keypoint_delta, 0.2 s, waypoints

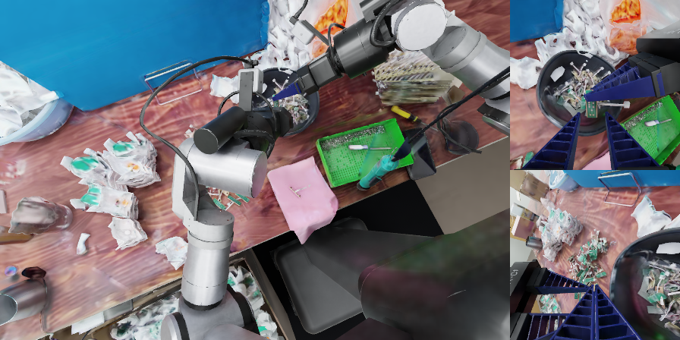R 49 525 282, -81 58 -13, 36 65 67, 3. L 48 533 252, 35 65 67, 93 -35 -15, 35. Camera 713, 0 98 20, 100 0 0

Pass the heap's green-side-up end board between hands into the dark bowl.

R500502503506510504504503499 L486486478507497500495502502
